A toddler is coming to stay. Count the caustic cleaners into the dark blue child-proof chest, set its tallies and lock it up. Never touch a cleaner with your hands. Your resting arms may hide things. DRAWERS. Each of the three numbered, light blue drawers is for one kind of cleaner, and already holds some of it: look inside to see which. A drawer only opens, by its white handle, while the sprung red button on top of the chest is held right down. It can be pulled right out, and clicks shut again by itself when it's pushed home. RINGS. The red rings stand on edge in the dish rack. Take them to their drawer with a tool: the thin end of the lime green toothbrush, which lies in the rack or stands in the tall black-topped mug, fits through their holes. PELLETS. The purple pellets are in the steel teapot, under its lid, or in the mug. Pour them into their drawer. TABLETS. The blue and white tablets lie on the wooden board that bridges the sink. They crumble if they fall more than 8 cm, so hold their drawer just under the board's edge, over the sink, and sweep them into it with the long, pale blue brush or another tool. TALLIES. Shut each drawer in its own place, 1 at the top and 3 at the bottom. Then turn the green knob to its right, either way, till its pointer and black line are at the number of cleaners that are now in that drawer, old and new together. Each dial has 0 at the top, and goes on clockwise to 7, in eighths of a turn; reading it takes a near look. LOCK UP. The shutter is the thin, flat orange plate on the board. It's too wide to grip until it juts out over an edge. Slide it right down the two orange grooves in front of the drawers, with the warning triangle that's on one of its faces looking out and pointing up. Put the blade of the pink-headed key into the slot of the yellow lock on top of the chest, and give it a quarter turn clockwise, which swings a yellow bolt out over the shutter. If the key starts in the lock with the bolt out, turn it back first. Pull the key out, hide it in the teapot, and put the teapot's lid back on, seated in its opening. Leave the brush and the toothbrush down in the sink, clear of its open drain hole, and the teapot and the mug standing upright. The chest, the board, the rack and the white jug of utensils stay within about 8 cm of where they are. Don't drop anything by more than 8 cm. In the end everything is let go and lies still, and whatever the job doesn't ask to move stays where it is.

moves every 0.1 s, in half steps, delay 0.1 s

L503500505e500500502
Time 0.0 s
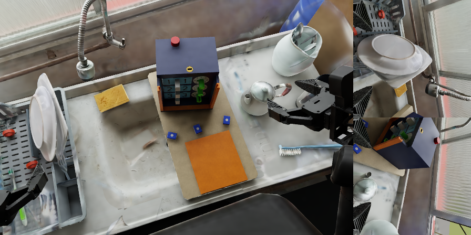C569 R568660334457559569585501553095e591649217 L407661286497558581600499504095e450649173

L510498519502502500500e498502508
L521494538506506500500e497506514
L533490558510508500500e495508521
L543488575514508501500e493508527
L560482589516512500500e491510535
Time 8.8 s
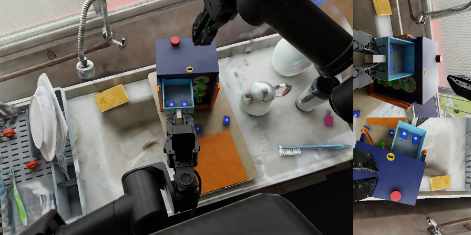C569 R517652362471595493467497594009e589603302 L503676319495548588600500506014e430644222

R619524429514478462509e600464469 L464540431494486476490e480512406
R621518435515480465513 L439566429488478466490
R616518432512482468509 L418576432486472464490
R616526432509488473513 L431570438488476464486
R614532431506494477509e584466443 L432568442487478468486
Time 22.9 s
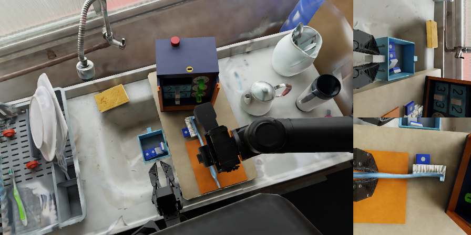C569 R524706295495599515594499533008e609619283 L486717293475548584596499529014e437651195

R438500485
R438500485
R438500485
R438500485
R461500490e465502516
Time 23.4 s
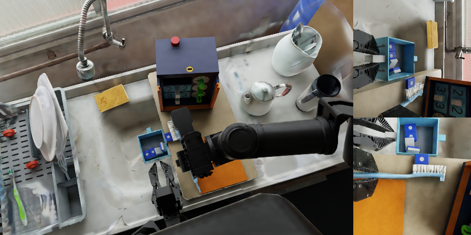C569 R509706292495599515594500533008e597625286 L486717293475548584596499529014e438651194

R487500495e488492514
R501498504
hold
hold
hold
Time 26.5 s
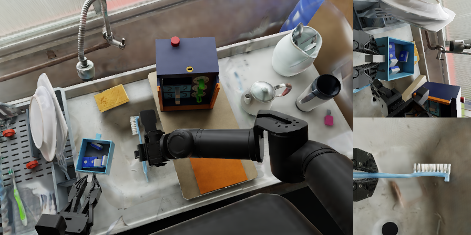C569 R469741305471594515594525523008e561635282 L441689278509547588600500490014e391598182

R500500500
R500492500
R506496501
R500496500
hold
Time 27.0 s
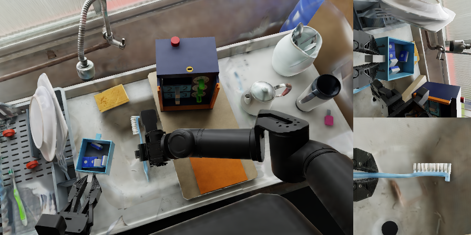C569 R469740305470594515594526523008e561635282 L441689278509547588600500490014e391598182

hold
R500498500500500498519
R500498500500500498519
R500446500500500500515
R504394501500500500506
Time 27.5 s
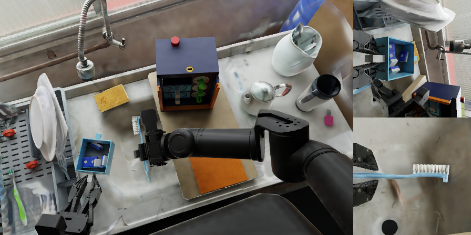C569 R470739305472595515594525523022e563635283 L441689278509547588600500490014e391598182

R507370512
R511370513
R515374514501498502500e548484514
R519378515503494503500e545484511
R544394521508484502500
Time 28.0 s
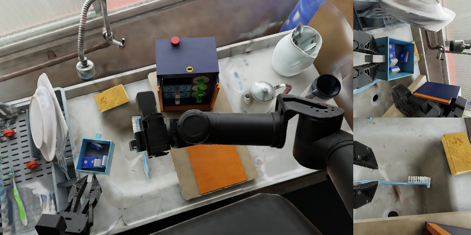C569 R472707306471594515594525525025e575629289 L441689278509547588600500490014e391599182

R565404529515474499500
R585408546519470499492 L542478521498498500490
R592410545521464499492 L584456544494496500490
R597412551523464499489 L613430561497498497490
R595412550523464499493 L610428562499498498490
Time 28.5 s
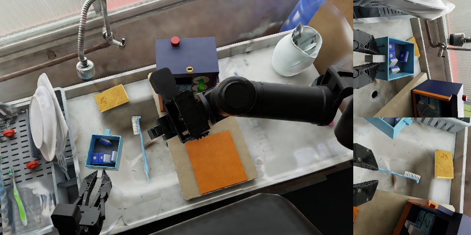C569 R489683311465592517582521554019e594615294 L451686282506551586600501493014e392603185

R595412550521464499492e580430493 L611430561499498498490
R595412550521464499495e574434485 L610428562499498498490
R585416554520466501494 L608428564499498498490
R578420559520466501500 L606428563500498498490
R559430568518464500491 L600444560500494498490
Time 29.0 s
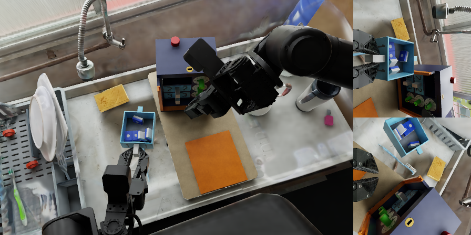C569 R511662321458589518556511582007e611598293 L477672295502557582600501497014e403626199

R542440572516464500494 L595462557500490498490
R517452581512464501500 L588492553499486498490
R502462585510464500500 L587514548499482498490
R476474595506460500500 L580530543498480500490e634558533
R461484606504456499500e444466544 L579536538496480499490e636548517
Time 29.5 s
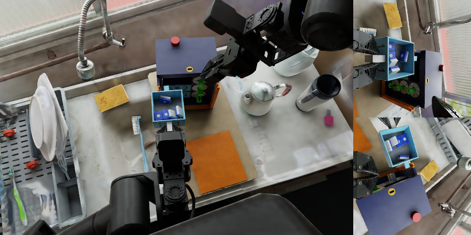C569 R517651339451587512526502596000e612590294 L499668309491557582599500510014e428645219

R446494616504452499500e415474553 L545528517494486499490
R439502621503454497500e389484557 L517512506
R438510616501460496500
R437508606500464498500 Le515510479
R461506566500480498500 Le519512474
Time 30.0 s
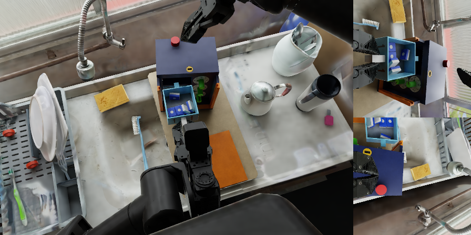C569 R504650367450586493486500599000e591586305 L507672313485559580598500518014e444650221

R481504526 L501500496
R496502507 L500498500
hold
hold
hold
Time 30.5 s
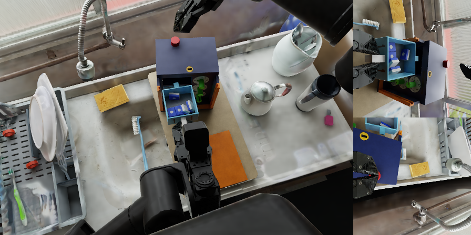C569 R501650373451587490480500598000e578586308 L507672313485559579598500518014e446651219

hold
hold
hold
hold
L499500520496500499490
L498500541492500498490
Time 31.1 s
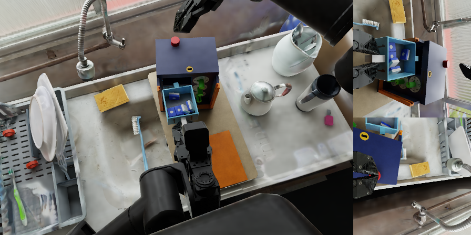C569 R501650373451587490480500598000e578586308 L507672313486560579598500518014e447651219

L494496542
L493494529
L499496514
L500492510e515502499
L501496513e516504500
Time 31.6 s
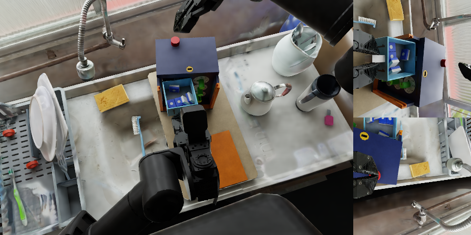C569 R501650373451587490480500598000e578586308 L507671320486562577598500518014e448651223

L502498515
L494506517508504502490
L489512518514510503490
L492510508510508502490
L498504500
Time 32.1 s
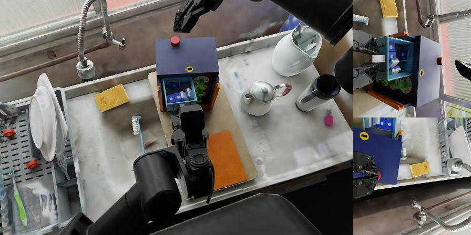C569 R501650373451587490480500598000e578586308 L506673323489557581599500514014e447651222

hold
hold
hold
L492508508508510500490
L484516517514518501490
L486512530510512502490
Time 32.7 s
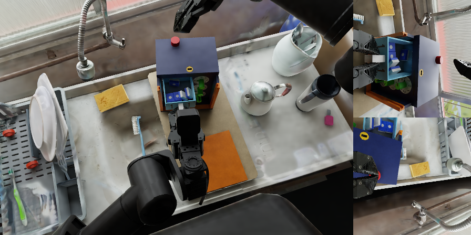C569 R501650373451587490480500598000e578586308 L504674325493553584600500509014e443650221

L494504540
L496500549
L496500550
L495498546
L496498542
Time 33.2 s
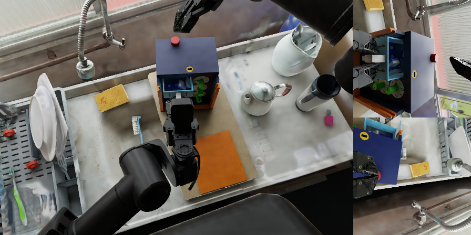C569 R501650373451587490480500598000e578586308 L503675335495551586600500505014e440648226

L497500538
L496500534e495486530
L496500526e491484527
L497500520
L498500518
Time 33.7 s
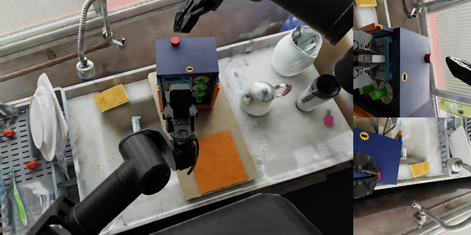C569 R501650373451587490480500598000e578586308 L503675343495551586600500505014e441645232

L498500516
L497500512
L499500506e494494509
hold
hold
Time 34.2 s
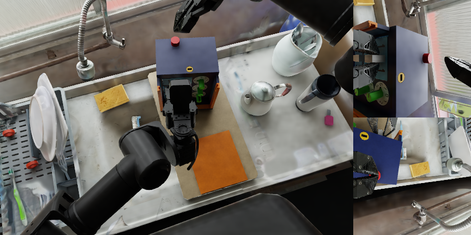C569 R501650373451587490480500598000e578586308 L502675345495551586600500505014e441644234

hold
hold
R500518500 L498500501502500500518
R500538500 L498502501502500500518
R501548496500498500500 L500530492502500500516
R501544496 L500556482504500501508
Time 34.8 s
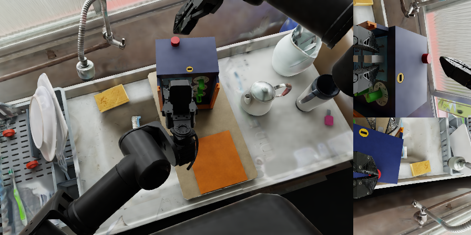C569 R500654374451587491480499598000e578587308 L502675346495549587600500505027e440644234

R501536496 L502570476
R501532496 L503564480502500500500e498506485
R501520496 L500538502e500498502
R503512497 L500524516
R503508497 L499502520500500500467
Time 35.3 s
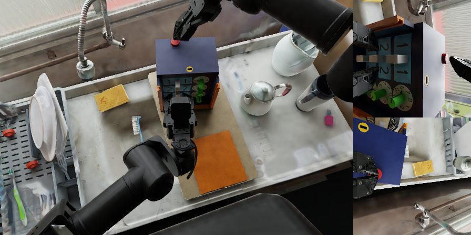C569 R500660374451587491479499598000e577590308 L502688343495547588600500506032e440646231

R503508497 L500500508500500500467
R503508497 L499500504500500500477
R503508497 L500502502500500500487
R501508496 L500500502500500500487
R501508496 L500500502500502500486
R503508497
R503508497
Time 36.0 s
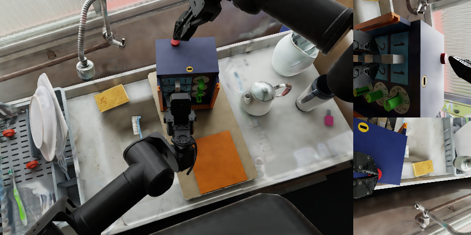C569 R500660374451586491479499598000e577590308 L502688345495548588600500506014e441645232

R501508496
R501508496
R503508497
R503508497
R501508496
R501508496
R503508497
R503508497 L500500490
R501508496 L501502478
R501508496 L503504464
R503508497 L504504458
R503508497 L505502456
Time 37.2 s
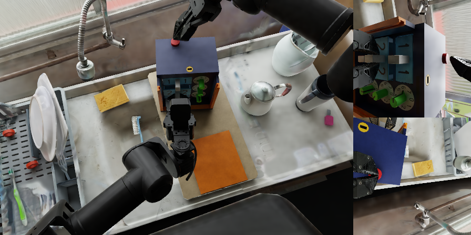C569 R500660374451586491479499598000e577590308 L502688341495547588600500505014e439646229

R501508496 L503502453
R501468496 L504504451
R501428496 L504504451
R501438502 L503504470
R500470508 L503504488
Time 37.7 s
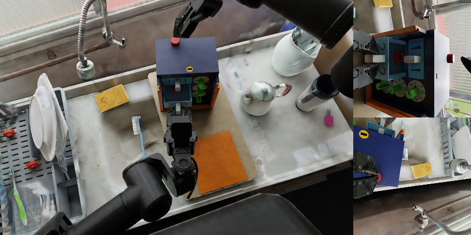C569 R500653372452587490479500598000e578588308 L503688331495547588600500505014e436647224

R501494502 L501502496
R502494500 L501502496
R500494500 L501502496
R500494500 L501502496
R500496502 L501502496
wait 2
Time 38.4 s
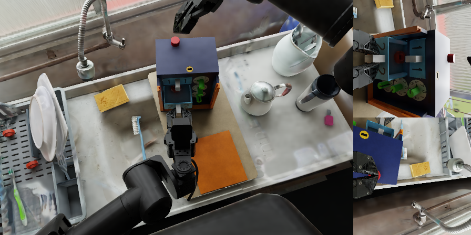C569 R500651373451587490479499598000e581586307 L503688330496547588600500505014e436647222

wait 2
R553506486500516502514 L501502471
R606512471500532502510 L503500445
R646522466500538502519 L506500434
R641524463500538502513 L506500435
R636534460498540500518 L502516443500496498490
R630540458498542500513e606518421 L498530452500492498490
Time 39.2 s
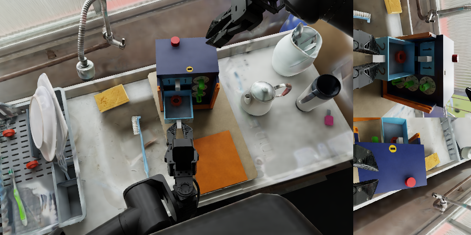C569 R526654366448585505509499600019e608588297 L504688316495547588600500506014e434648215

R627552455499544498515e593518418 L494552459500488500490
R622566450497546497510 L488564466500486500490
R618578447493548494513 L489566479498490501490
R618584447494550492509 L496554493
R616586447494550492512 L499534504
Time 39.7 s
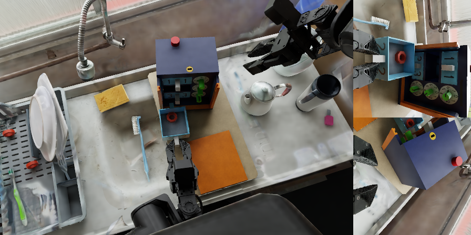C569 R555667357456586526550500587039e629589278 L502702308487547587599500514014e438651208

R617586445494550492509 L499522504
R573554463496530493506 L501508504
R531526477495508495500
R501504496
hold
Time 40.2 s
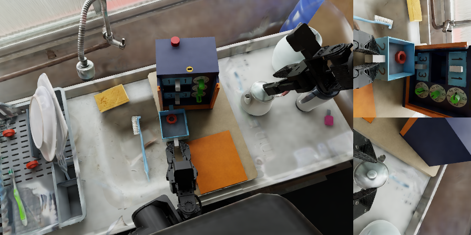C569 R573680349467588534571499570049e636585268 L501705308487547587599500515014e439651207

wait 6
R499520498 L500500500500498500520
R499540498 L500500500500498500520
R500552494498502501500 L500498500500500500517
R500552494 L498498500500500500508
R501532494498502500460 L482480465497502503500
R500514494498502500460 L465462427494506507500
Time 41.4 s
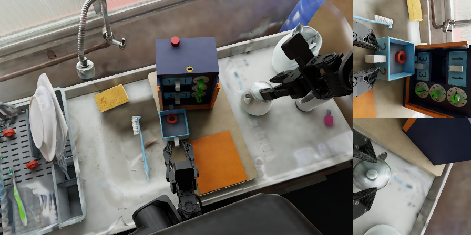C569 R573689349467588534572500570045e635588269 L501705307487547587599501515033e437650207

R498502500500500500469 L427464428486514513500
R500502500500500500487 L394472447481520518500
R500502500500500500490 L372464468484520523500
R500502500500500500490 L371460470486518523500
R500502498500500500490 L372460468485518521500
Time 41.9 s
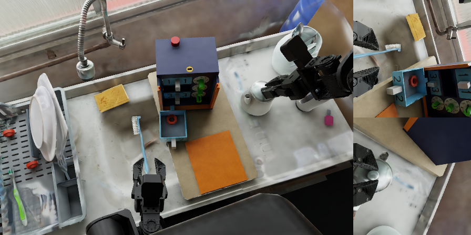C569 R573690348468588534572500569020e635588270 L477698292491558581599517499033e411635199

R500502498 L372464468485520521500
R500486498 L369464470485514519500
R500470498 L369468465485506517500
R502448492 L369470465487498509500
R505436487 L369476463487490501500
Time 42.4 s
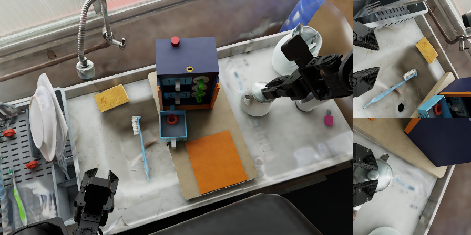C569 R572687347468589533572501569020e636586268 L445692281491569571594529484033e391604191

R519458441 L367480463491478496500
R527484400 L368484459492470492500
R538520373 L366494452494460484500
R539532378 L366498450495452480500
R533570401 L365502446493448478500
